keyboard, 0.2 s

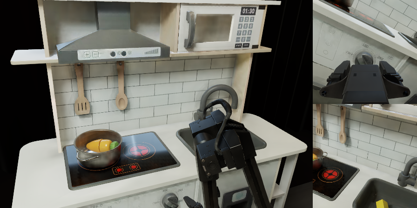R 64 460 464, -36 13 92, 82 -43 38, 50. Camera 466, 1 39 92, 100 -3 0

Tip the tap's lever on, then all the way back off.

-
